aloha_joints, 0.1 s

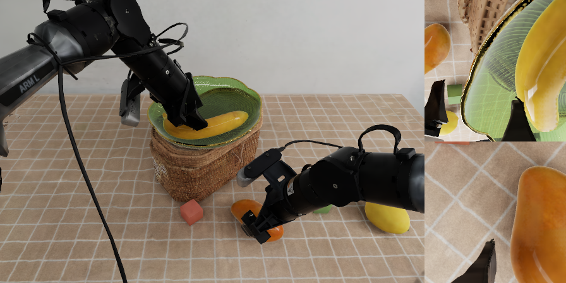R joints 35 95 -53 3 28 -8, 299 -81 66, 31 26 -91, 66 -75 1, 92. L joints -21 113 -113 -23 72 -112, 423 53 215, 22 -47 -85, 97 12 19, 48. Camera 15 27 516, 74 -1 -67, 0 -100 1
[-0.360, 1.971, -1.971, -0.403, 1.248, -1.951, 0.49, 0.609, 1.655, -0.933, 0.049, 0.496, -0.142, 0.93]

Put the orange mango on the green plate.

[-0.348, 1.938, -1.958, -0.418, 1.246, -1.928, 0.49, 0.607, 1.703, -0.914, 0.055, 0.430, -0.133, 0.93]
